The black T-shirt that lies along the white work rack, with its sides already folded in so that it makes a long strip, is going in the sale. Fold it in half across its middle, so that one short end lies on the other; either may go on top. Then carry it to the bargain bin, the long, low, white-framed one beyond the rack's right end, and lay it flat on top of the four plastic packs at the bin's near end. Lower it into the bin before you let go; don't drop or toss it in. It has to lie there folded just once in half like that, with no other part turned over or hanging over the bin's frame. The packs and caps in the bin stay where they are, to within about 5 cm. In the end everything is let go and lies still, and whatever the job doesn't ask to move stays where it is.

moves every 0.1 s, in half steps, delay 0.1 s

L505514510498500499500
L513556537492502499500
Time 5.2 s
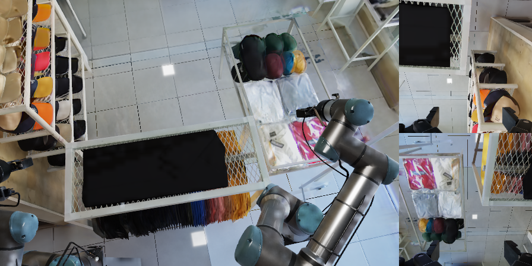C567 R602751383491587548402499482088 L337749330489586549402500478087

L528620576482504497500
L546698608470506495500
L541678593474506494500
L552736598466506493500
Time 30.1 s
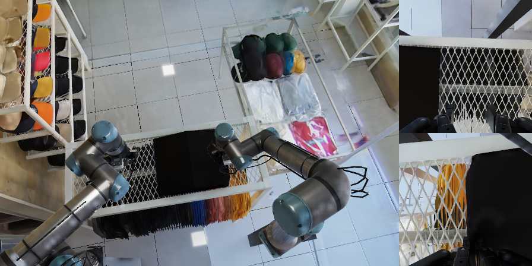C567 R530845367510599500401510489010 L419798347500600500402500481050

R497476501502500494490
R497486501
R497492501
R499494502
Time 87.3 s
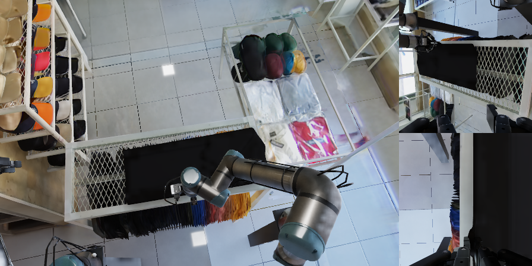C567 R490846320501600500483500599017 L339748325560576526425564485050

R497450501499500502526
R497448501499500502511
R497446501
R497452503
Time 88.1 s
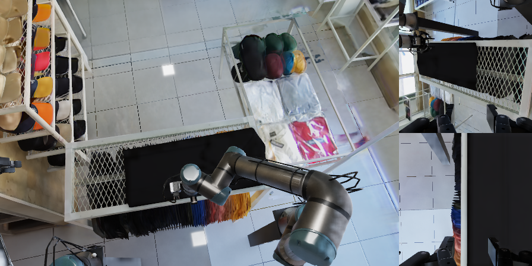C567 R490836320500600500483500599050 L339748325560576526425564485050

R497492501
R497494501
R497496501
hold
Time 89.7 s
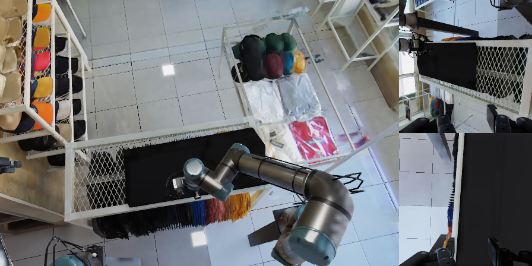C567 R493836326500600500475500597050 L339748325560576526425564485050

R561512575500466500500
R568514580500464500500
R574516585500462500500
R582518586500458500500
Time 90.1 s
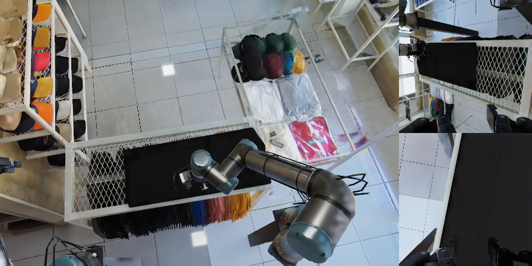C567 R500837336500600500462500593050 L339748325560576526425564485050

R590518589500456500500
R597518587500454500500
R601520587500452500500
R607520583501450498500
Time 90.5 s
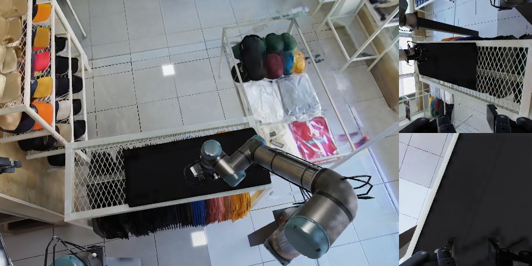C567 R510839346500600500446500584050 L339748325560576526425564485050

R612520580501450498500
R616520576501448498500
R620520573500448500500
R624522568500448500500
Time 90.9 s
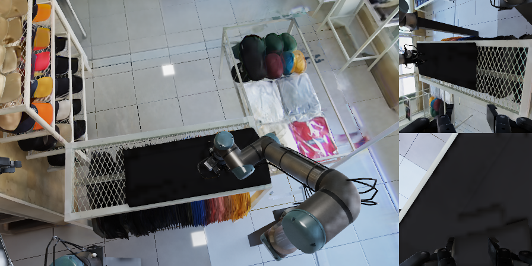C567 R523841356500600500430500571050 L339748325560576526425564485050

R624522561500446500500
R624522555500446500500
R625522549500446500500
R623522542500448500500
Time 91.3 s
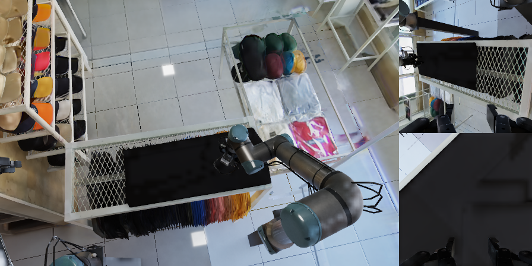C567 R538844364500600500416500554050 L339748325560576526425564485050

R622520535500448500500
R618520529500450500500
R615520524500452500500
R610520520500454500500
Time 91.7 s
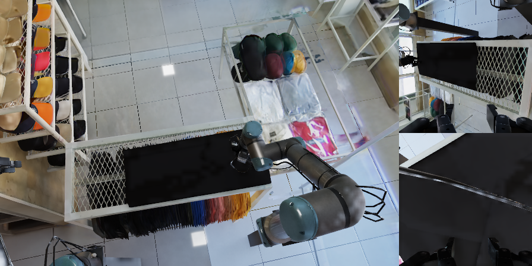C567 R552846369500600500406500535050 L339748325560576526425564485050

R604518513500456500500
R598518508500456500500
R592516506500460500500
R585516503498462499500
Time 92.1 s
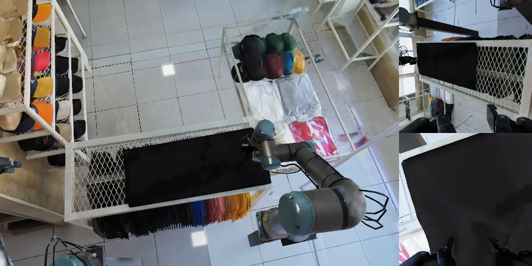C567 R565848372500600500401500516050 L339748325560576526425564485050

R577514500498464499500
R570514497498468499500
R562512496500472500500
R553510495500476500500
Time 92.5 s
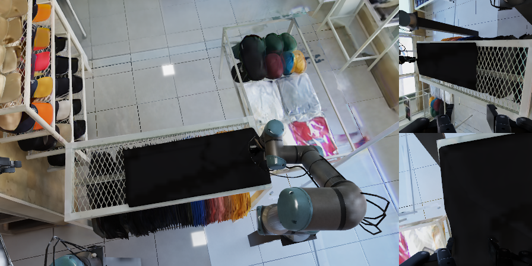C567 R575850372500600500400500501050 L339748325560576526425564485050

R545508496500480500500
R534508494500484500500
R523506496500488500500
R515504495500492500500
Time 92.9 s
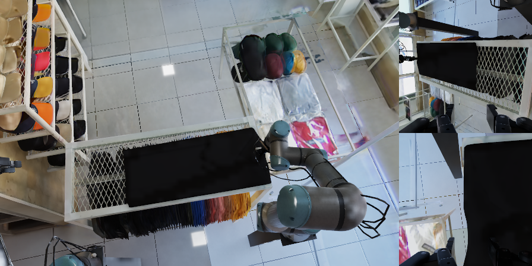C567 R580851372500600500400500492050 L339748325560576526425564485050

R508502497
R503502497
hold
hold
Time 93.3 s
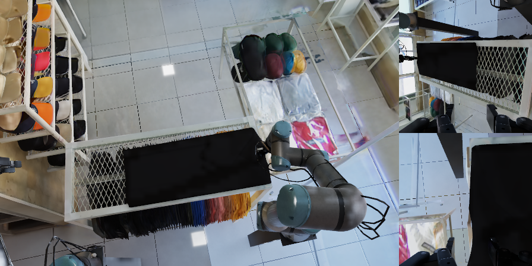C567 R582851371500600500401500490050 L339748325560576526425564485050

hold
R501512496500500500460
R503522497500500500460
R503524497500500500460
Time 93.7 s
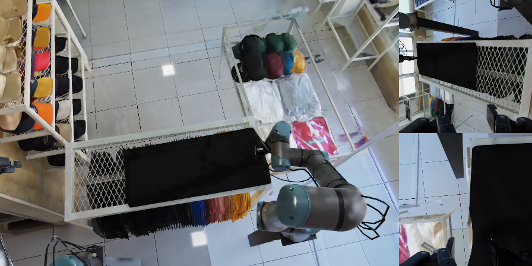C567 R582852371500600500401500489050 L339748325560576526425564485050

R503520497
R503512499500500500467
R501508496498500499483
R500506496498500499490
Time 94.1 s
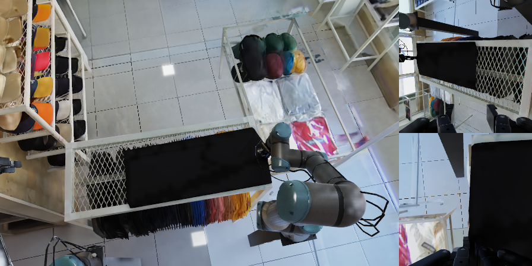C567 R582854371500600500401500489010 L339748325560576526425564485050

R499504497498500499490
R499504497498500499491
R497490497
R495478496
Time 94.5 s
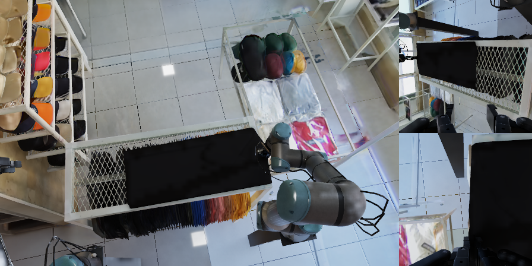C567 R582854371500600500401500489010 L339748325560576526425564485050

R494466498
R492458499
R493452502
R491450501
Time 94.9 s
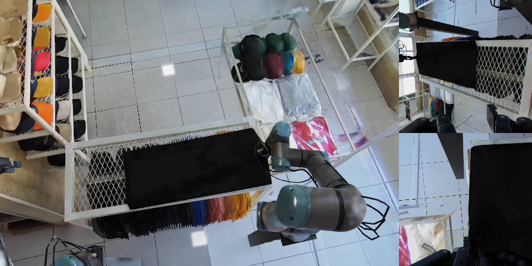C567 R582851371500600499401500489010 L339748325560576526425564485050

R491450501
R494456500
R494468500
R496480500
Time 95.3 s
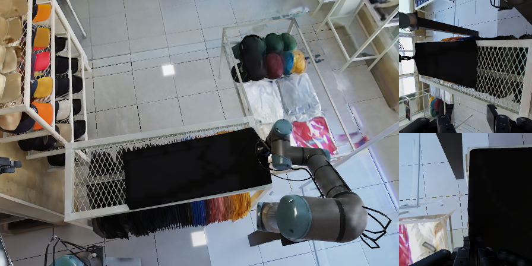C567 R581845370500600499401500489010 L339748325560576526425564485050

R497488501
R499494502
R499496502
hold
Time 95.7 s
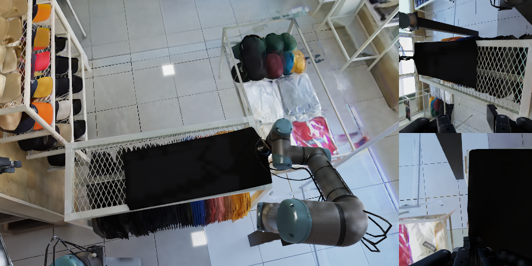C567 R581844370500600499401500489010 L339748325560576526425564485050

hold
R496492505
R484476513499500497491
R466450526498498495491
R442416538497498492491
R413380546495498490491
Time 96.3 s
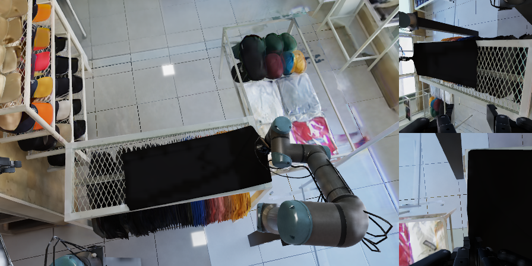C567 R578840373501600499401501489010 L339748325560576526425564485050

R386344545495498485491
R360310535496498483491
R339282517497498480491
R371326506498498484491
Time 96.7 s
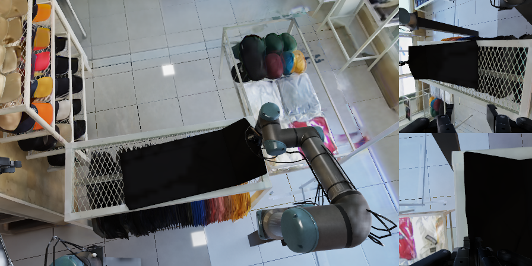C567 R566824378506600497401506488010 L339748325560576526425564485050

R363310483500496483491
R361298461503496482491
R353278436505496481491
R385322442505496483491
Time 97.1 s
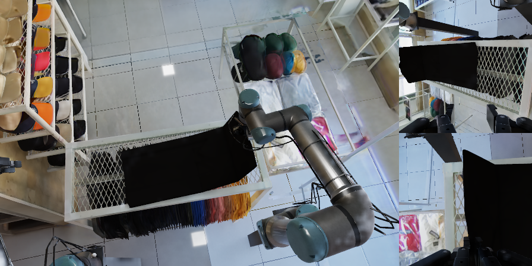C567 R549800377514599497402513487010 L339748325560576526425564485050

R394320426507496483491
R407328414508496486491
R416332407508496486491
R430348410507496488491
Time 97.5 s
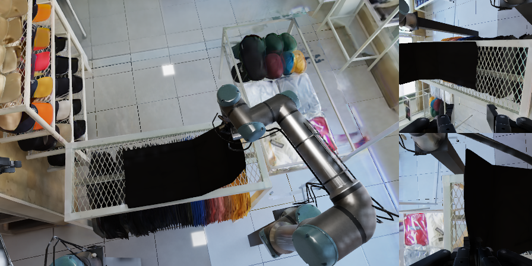C567 R535777368521598500403521486010 L339748325560576526425564485050

R449384427506498490491
R468424451505498493491
R481456471
R491480486
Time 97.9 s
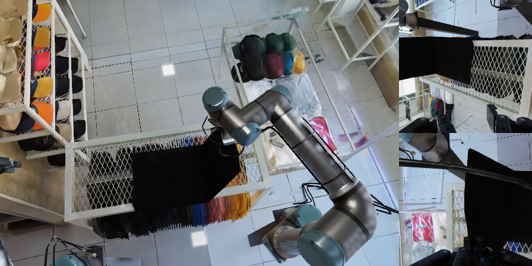C567 R528762359525597503404525485009 L339748325560576526425564485050

R496492494
hold
hold
hold
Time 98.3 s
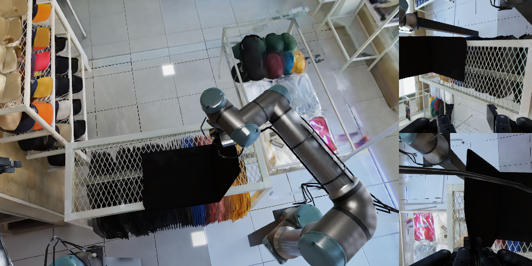C567 R528760358526597504405526485009 L339748325560576526425564485050

R487506506
R452520518501500503491
R396542535502498507491
R330574552502498511491
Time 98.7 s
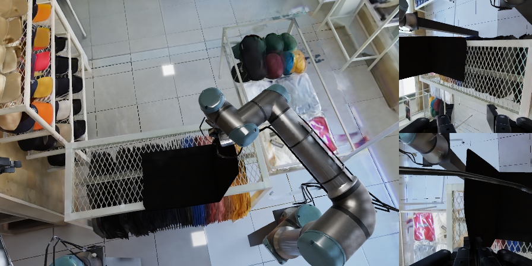C567 R525761359525597504405526485009 L339748325560576526425564485050

R262610559500496515491
R297598547501496513491
R250632540500496515491
R314608524498496510491
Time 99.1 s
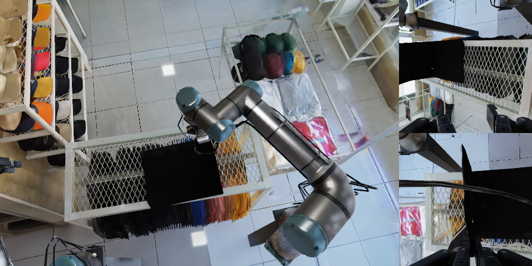C567 R503769365520598506403521484010 L339748325560576526425564485050

R266656512497496514491
R318622504497496512491
R264670487499496514491
R319634485497496512491
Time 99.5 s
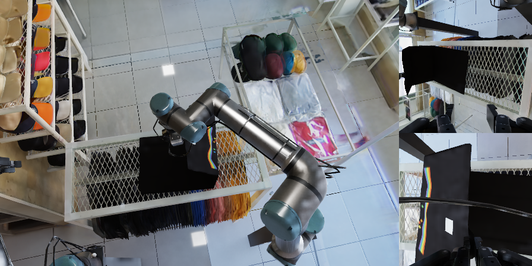C567 R477785367515599505403516482009 L339748325560576526425564485050

R270682462497496514491
R325642464497496512491
R286690438495496513491
R338648447496496509491
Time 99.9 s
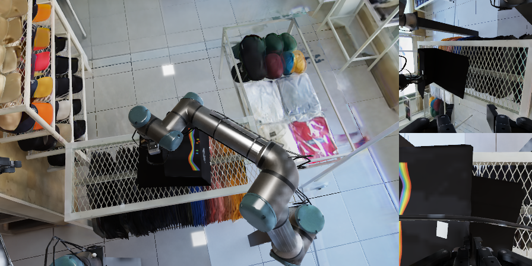C567 R453804364510599504403511480009 L339748325560576526425564485050

R310688419496496511491
R358646436496496509491
R341676412496496511491
R342690398494496510491
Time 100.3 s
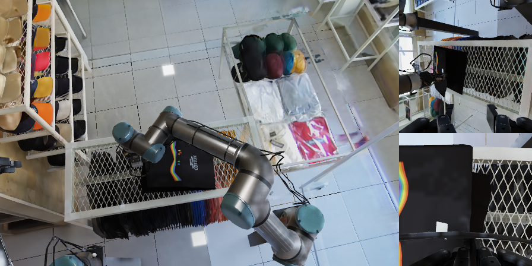C567 R432824357506600503403506479009 L339748325560576526425564485050

R376654415494496509491
R390648414494496509491
R419614432495498507491
R444580450
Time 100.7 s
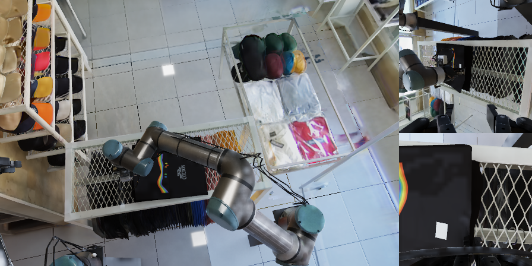C567 R416843346502600501403502477009 L339748325560576526425564485050

R465550469
R481528482
R490514492
R495508496
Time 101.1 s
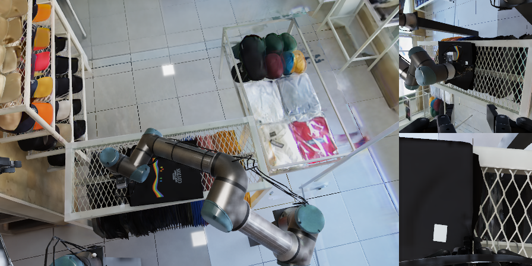C567 R410851341500600500403500477009 L339748325560576526425564485050

R498504499
hold
hold
hold
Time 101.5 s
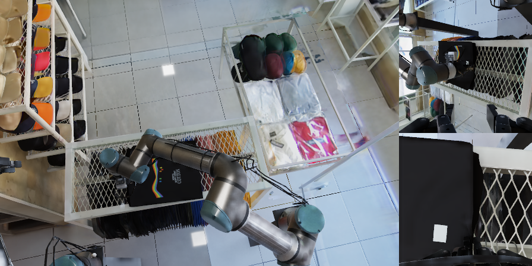C567 R410851341500600499403500477009 L339748325560576526425564485050

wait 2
R498490495500500500535
R493480491500500500535
R491472486500500500535
R490472487502500501535
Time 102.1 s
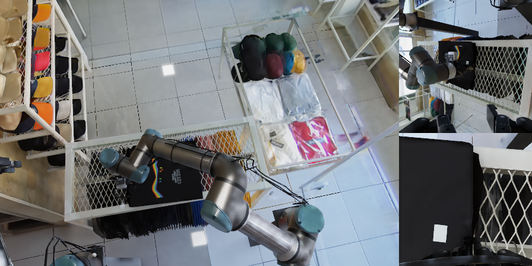C567 R410851341500600499403500477016 L339748325560576526425564485050

R493478491502498501521
R496484494502500501505
R497488497
R497490497
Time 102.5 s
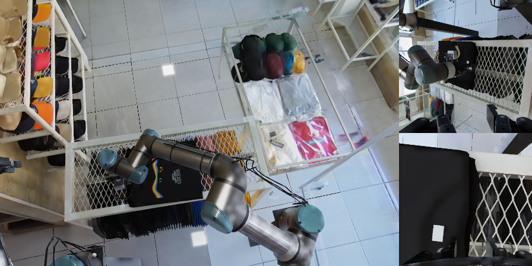C567 R409849339500600500403500476044 L339748325560576526425564485050

R498492499
R498492499
R498494499
hold
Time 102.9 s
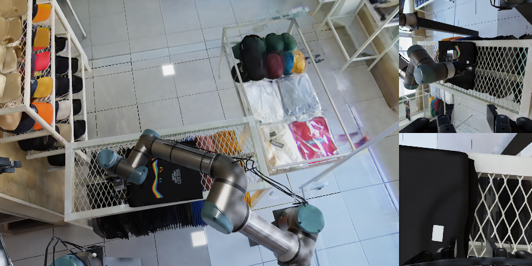C567 R409848339500600500403500477044 L339748325560576526425564485050

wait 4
R502508501
R503514499
R503518499500502500500
R505522498
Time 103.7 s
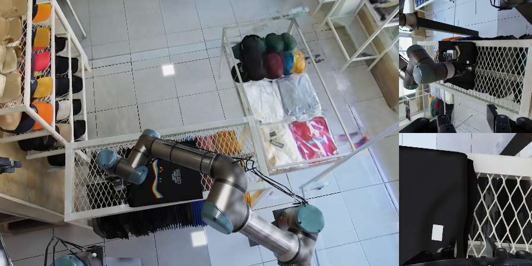C567 R408848339500600500403500477044 L339748325560576526425564485050

R505524498498504499500
R505524498
R505524498
R504522500499504497500
